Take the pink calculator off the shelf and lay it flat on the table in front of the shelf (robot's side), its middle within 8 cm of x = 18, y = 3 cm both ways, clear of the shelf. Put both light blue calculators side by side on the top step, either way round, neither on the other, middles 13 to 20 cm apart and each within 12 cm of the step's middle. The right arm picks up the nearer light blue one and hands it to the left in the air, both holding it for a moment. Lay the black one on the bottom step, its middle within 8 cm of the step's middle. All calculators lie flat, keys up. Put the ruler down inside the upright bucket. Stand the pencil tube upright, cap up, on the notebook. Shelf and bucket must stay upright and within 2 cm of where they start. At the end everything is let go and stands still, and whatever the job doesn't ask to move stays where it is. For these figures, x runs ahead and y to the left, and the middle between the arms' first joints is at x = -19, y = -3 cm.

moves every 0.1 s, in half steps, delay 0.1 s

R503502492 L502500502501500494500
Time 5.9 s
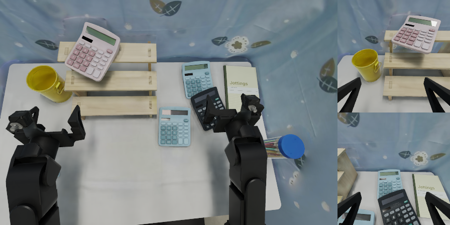C573 R552613295494535594600499507099e570626179 L437615284493536593600501507099e435626167

R505504484500502500500 L504502504501502490500
R515514465498506500500 L499506510500502480494
R523522446498510500500 L497508516501502470494
R530526432498512500500 L494508522501500468492
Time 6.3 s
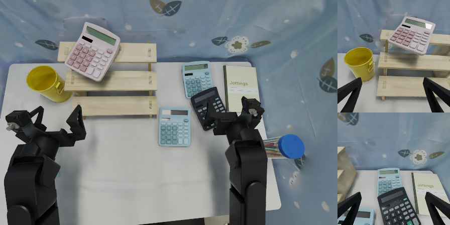C573 R553614292496535594600499505099e570626176 L439615285500535594599489504095e435626167

R528526428498512500500 L500508522501500468495
R521516444500510500500 L503508516500500476500
R521516446498510502500 L503508516500502476495
R523516440500512502500 L503508516501502470495
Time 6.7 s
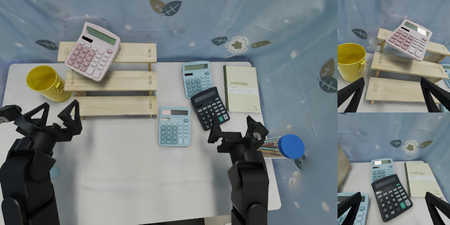C573 R558620281502536593600499499099e570624162 L439616288509534594595470502088e436626170

R521518444498510500500 L499508516500500478500
R521524442496510500500 L503510516500500474494
R527516442500512500500 L506508519501502468494
R523516444498510500500 L503510516500500476500
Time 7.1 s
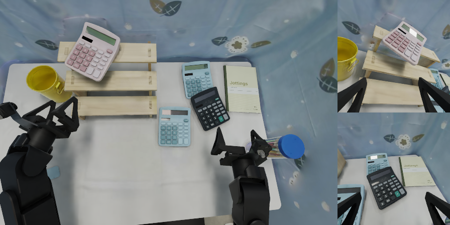C573 R562623271508536593600499492099e569622151 L440616290517530594588452499080e437627171

R523520442496510500500e505474440 L503508516500502476495
R527516440500512500500e505470438 L506510519501504468495
R519516447498506500500 L500510518500500476500
R525516448496510502500 L502512518498500474495
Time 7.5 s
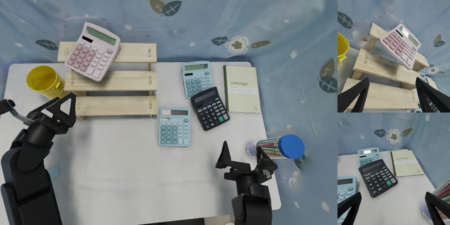C573 R567628260514537592599499485099e568617140 L440617293525525594578438496073e439627174

R539506449500514500500 L508510519499504464495e505500516
R545506444498516502500 L506510525499504462492e504500520
R549504450496518502500 L504516522499504464495
R555484469498520502500e514484479 L500516522499502462492
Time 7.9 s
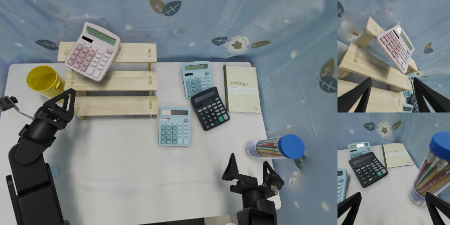C573 R575631251522539589597499477099e568613132 L442617296533516593560420492064e440627177

R556474479500520502500e519488490 L504516524499502462495
R551468490500514498500 L508514523499504464492
R551468496500512498500 L506514519499502470495e500498518
R540468503502510500500 L505512514498500478500e497498512
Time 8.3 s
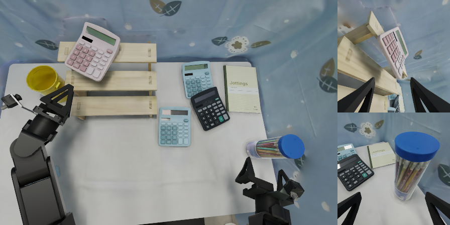C573 R585628247533542585593500464099e569611130 L442618300538505592537408490054e442627180

R528472506504506498500 L507514509497504488500
R521470512506504499500 L509508515500506482495
R519474512504504498500 L508504519500504476495
R519472514504504498500 L504508518500502478500
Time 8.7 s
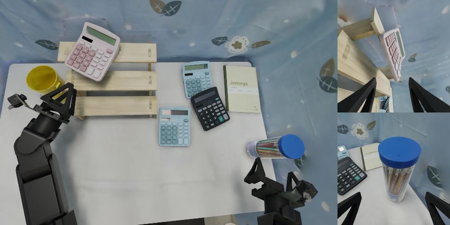C573 R590626247537542583591500460099e571611131 L443619302541500591524404489049e442627182

R511474511 L503508510499502484500e495498508
R507478509 L509510511498502482494e497498510
R503484506 L511510513498504478494
R503486506 L509510517500506476500
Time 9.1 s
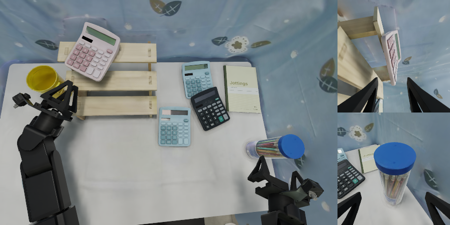C573 R592624248538542582591500458099e571612132 L443619303541493591510401488044e442626184

R503486506 L507508517500504480500
R503486506 L505510514498502480500
R501488506 L507506509499500486500
R500494504 L507506507499500494500e498500504
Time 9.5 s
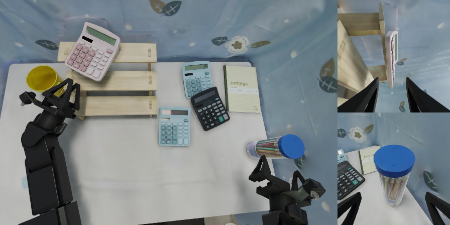C573 R592623248538541583591500458099e572612132 L443620305543487590497401487042e442626187

L508504505e494500501
L510506503
L506506501
L504504500
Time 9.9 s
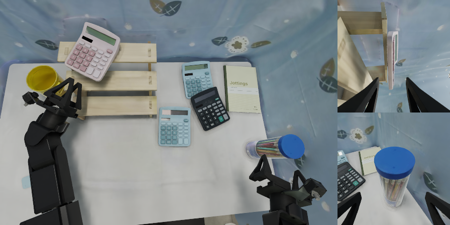C573 R592623248538541583591500458099e572612132 L443620306541486590494401487042e442626187

L502504500
L502502500
hold
hold
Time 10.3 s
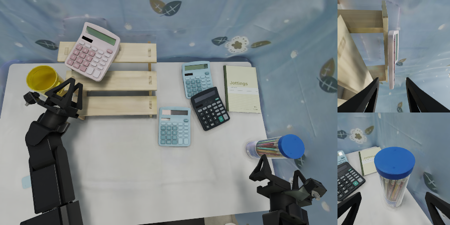C573 R592623249538541583591500458099e572612133 L444621306542486590494401487042e442626187

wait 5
R502502504 L502500504
R505502508 L503500510
R512510519 L506500523
R516518525 L511498533
R523528534 L517494540
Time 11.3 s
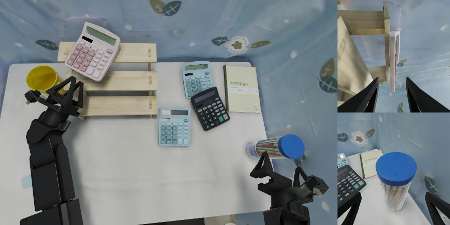C573 R593622251538539584591501459099e573614135 L444621308542487590495401488042e442625189

R525532536 L520496542e489490539
R527534538 L526496542e491488539
R525536536 L527496540
R520532526 L513496531
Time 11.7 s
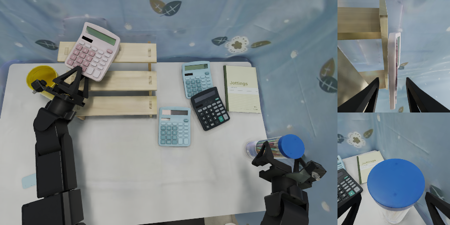C573 R597625259538539584591501458099e576617142 L448620316542487590495401488042e441624196

R515526517 L512496523
R510520505496502502460 L511500511498502498460
R506516501498502502460 L512502505500502498460
R504512498498502502465 L510498505500502498473
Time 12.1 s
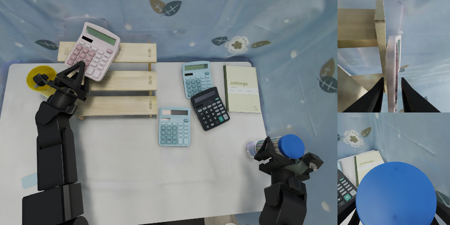C573 R599627263538539584591500458075e578618146 L449619320542487590495401488019e440622200

R502514496496500502486 L508498505500500498490
R502514496498500502486 L508498503500500498490
R502514496498500502487 L510498503500502498490
R500506498 L508490503
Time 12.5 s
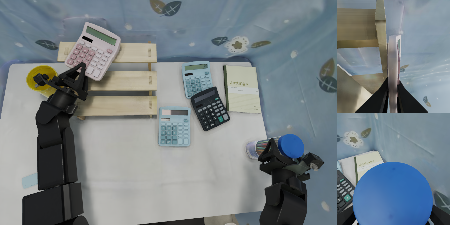C573 R599627263538539584591501458064e578618146 L449619320542487590495401488011e440622200

R500498498 L504482502
R495474506 L505460490
R491454511 L506442478
R488446519 L507434470508500501490e492508471
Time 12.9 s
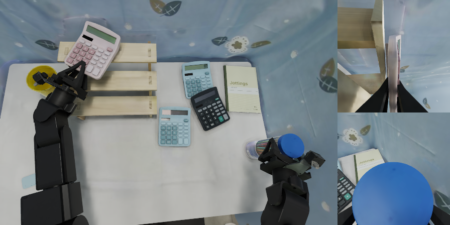C573 R599627263538544582591501458064e578618148 L449617320543490590494401492011e440622200

R488438525508498495490 L509444469508498501490e491508469
R490444521510498495490 L508470477504502504490
R493456513510498497490 L491484485
R496470504508498497490 L489488493
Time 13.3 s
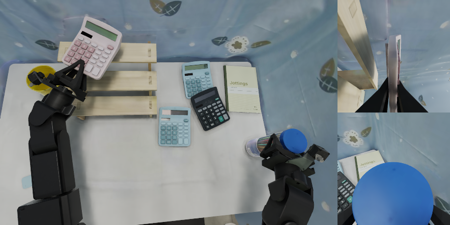C573 R598623265538545581590500457064e579620152 L451610316543488590494401490011e440623196

R496470504508498497490 L493490493
R496472504506498497490 L495490493
R496472504506498499490 L495490493
R496478504506498499490 L494494495
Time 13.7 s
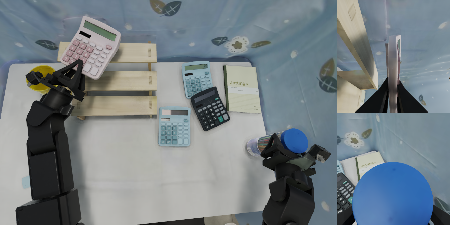C573 R598622266538543582591500457064e579620152 L451609316543488589494401489011e439623196

R498486502 L494498497
R498494502
hold
hold
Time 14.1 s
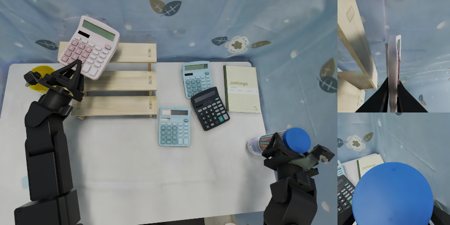C573 R598620266538542583591500458064e579620152 L450609316543487589494401489011e439624195

hold
R499498510 L503502486
R500498518 L506506472
R501500534 L514514449
R502508544 L522518436
R504516545 L524514436498498498490
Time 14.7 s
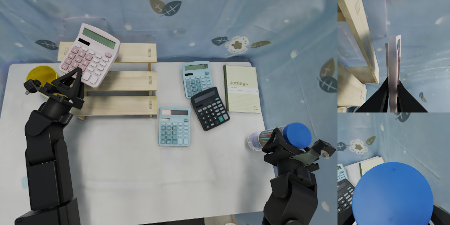C573 R597618270537540584591501459064e579621156 L451611308543488590496401489011e440625189

R504518549 L527512438
R505518553 L534506437e512508435
R503516560 L536510433500500498490e510504431
R502514540 L532510455
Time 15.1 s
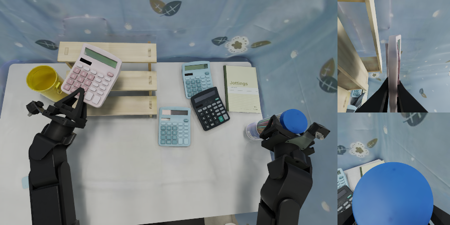C573 R597618280537540584591501459064e580623166 L454615295541489590495401490011e441627175

R505518539 L520510458498500502490
R504520547 L520512452496500502490
R503516562496500500490 L528522432494500501490
R502510564 L528536432490498501490
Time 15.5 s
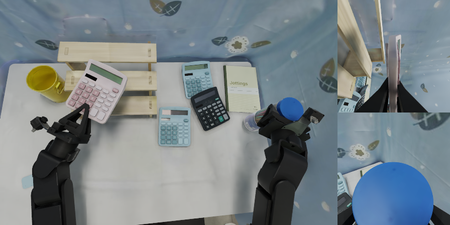C573 R597619289537540584591502459064e580624176 L457618285542492591497400492011e442627164

R505516561 L527534438488498501490e504490434
R505518561 L531530442490498501490e501488440
R501518562496498500490 L531536441488500505490
R503516562 L515546443483498509490
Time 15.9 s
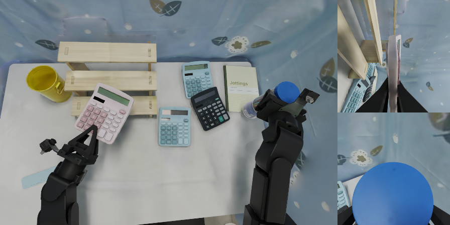C573 R597619301537540584591502459064e580623187 L461625272540500592499400500011e444625151

R503516560 L513548445481496506490
R503516538 L513526467490498503490
R501516538 L515528467488498503490e494490471
R502518546 L515538463483496507490e495488467
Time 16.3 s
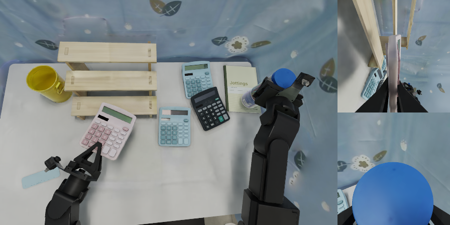C573 R597619310536540584592502460064e580622197 L462634263537512592503401512011e444622140

R501514562 L519550447481500510490
R500508542 L511540461486500505490
R500514546 L511538469488498503490
R501520560496498500490 L511546469487496507490
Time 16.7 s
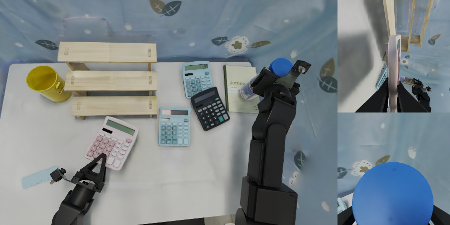C573 R597619320536540584592502460064e579620205 L463642255534524591508403523011e444620134

R501516562 L513546467486498505490
R501510556 L514548477490500499490e495494490
R502516550 L510540495e490502505
R500520550 L510544497494502499490
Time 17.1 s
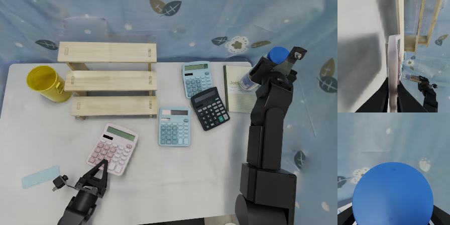C573 R597620330536539585592501460064e579617214 L464648250532529590510404527011e444618131

R497516536 L504536498
R498524524 L504530504498500500514
R496530518 L503530506
R495530516 L503530506496500500496
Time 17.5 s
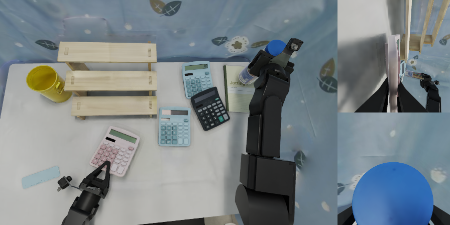C573 R597621337536539584592501460064e578614220 L464653249532530590510405528016e443618131

R493526511 L504526502496502500509
R491522507 L504520502498502500515
R490526505 L504518504498500500513
R490526505 L504520504
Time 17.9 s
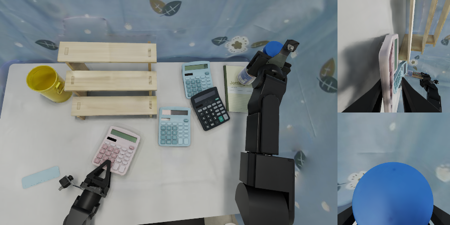C573 R598624338537540584592500460064e578614221 L464655249532530590510405528029e443619132

R490526503 L506518505498500500510e489504511
R488524503 L506518505498500500510e487504511
R488522503496498504529 L506518503496504502508
R490520501496498504529 L502516502
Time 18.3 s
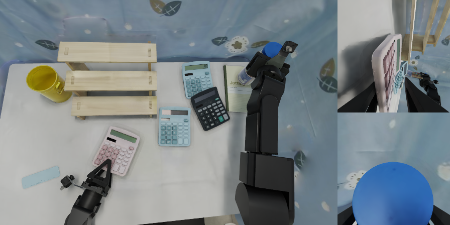C573 R598625338537539585592500460067e578614221 L465656250532530590510405528039e441619133

R490522501496498504521 L504512504
R490528497494498503500 L504510504
R490528497494500503500 L504510504
R492524497494500501500 L502508502
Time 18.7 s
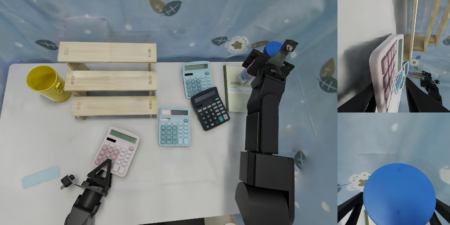C573 R598625339536538585592500461091e578614221 L465657250532530590511405528041e441619133

R496518498 L502508500
R498510498 L500504500
R498506498
R498504498
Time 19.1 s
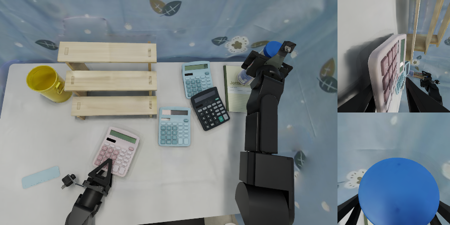C573 R598627338536540584592500461091e578614221 L465658250532531589511405529041e441619134

R498504500
R498504500
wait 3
R495496490 L499500494
R490490477 L495500488
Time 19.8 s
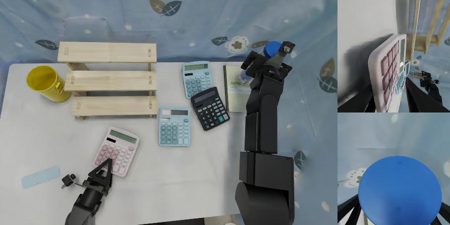C573 R598627338536541584592500461091e578614221 L465658250532531589511405529041e441619133

R480476456 L490502471
R471472437 L486500459
R471476445 L486506457
R455486458498496502500 L484500458
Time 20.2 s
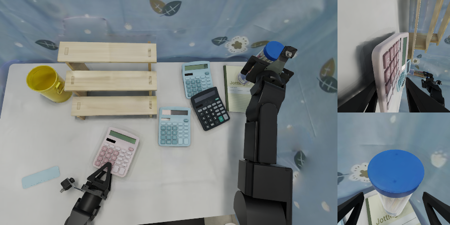C573 R595624331536542583592499461091e578617215 L464659246533532589511405530041e440618131

R439498463490492503500 L479492462
R437502466492490503500 L478496458
R436514472488490503490 L488480477502498500500
R436522476484492503490 L498458500504498498500
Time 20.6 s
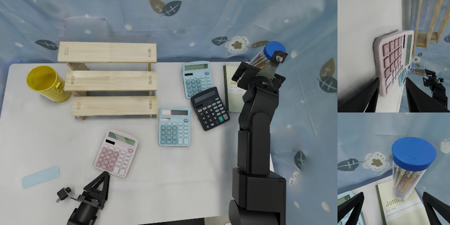C573 R585625325531549581594499465089e575619211 L463659239533532589511405530041e438615126

R426522479484490505494 L505442512508498497500
R443516483490492505500 L503454506506498497500
R449516484490492503494 L511454509504498496500
R444524477484492503494 L519444516506498497500
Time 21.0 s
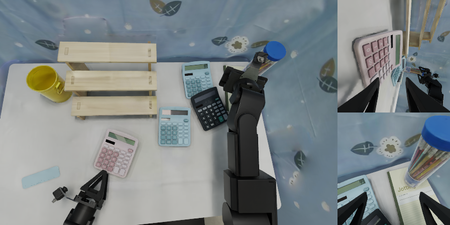C573 R573629322525559577596498471079e571620211 L463651241534529590510404527041e438614125

R426528477482490504500 L522428526510498495500
R441518483488492503500 L522444520508498495500
R449516486488492503494 L524442526511498493500
R443520481484490503493 L523438530511496493500
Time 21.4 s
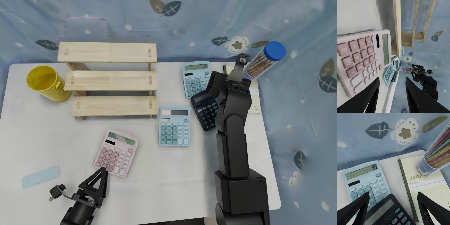C573 R562634319520568571597497476073e566621212 L465643244534527590509404525041e439615126

R427522482482488504500 L525426536513496491500
R443516489488492505500 L522440526511498493500
R449514491490494503494 L516444527513496491500
R443520489484492503494 L513446531513494489500
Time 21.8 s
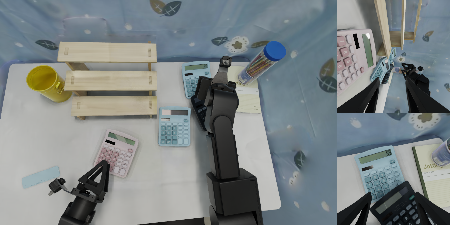C573 R551638315514576563598497483066e562621212 L467634250534521592507402520041e442617129

R425522489482488504500 L517438540515492485500
R444510495488492503500 L513448529513494489500
R450510496488494503494 L510454529513494489500e508512525
R450514494486494503493e494492522 L507458531513494487500e502512526
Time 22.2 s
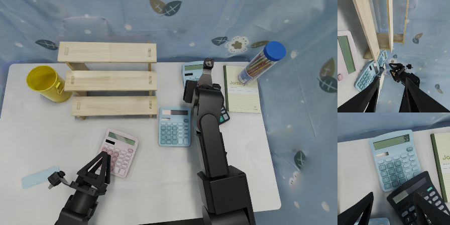C573 R539642312508583554599497489060e558621214 L469626256531512594500401513041e445620134

R444514495488492505500e494490524 L509458531515496489500
R454512496490490503500 L504468524511496491500
R472510498492496501500 L503480516507496491500
R470506497494496501500 L505484516505494490500
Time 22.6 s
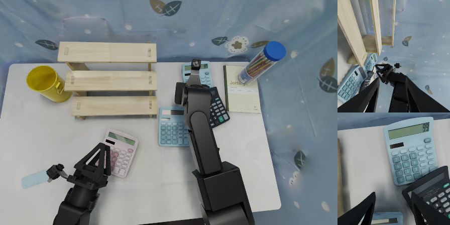C573 R531646311505588547600498494055e556620217 L469619261530502595495400504041e444622138

R468502499494496503500 L503490514503494492500e497504514
R476500500e505492516 L503492512503496492500e489504513
R482500502498498502500e509492517 L507494507
R488500503496494498500 L499498506502498498500
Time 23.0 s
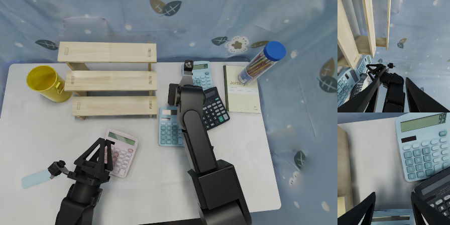C573 R524647309501590544600501496055e555619218 L470616263527498596490400501041e444623141

R498502502 L499494506504498496500
R496500504498500500500 L501496508
R496500504 L501498506e489502509
R500498504e513494513 Le490500505
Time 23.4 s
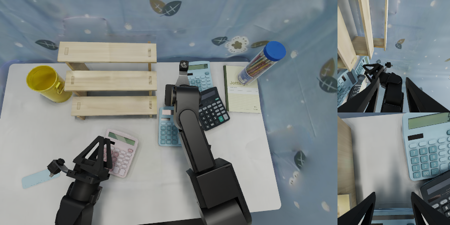C573 R523648309501591541600500497055e554619220 L469615265526496596489401499041e444623142

R503494506e515494511 L504502498
R507492507
R515494507
R513496507
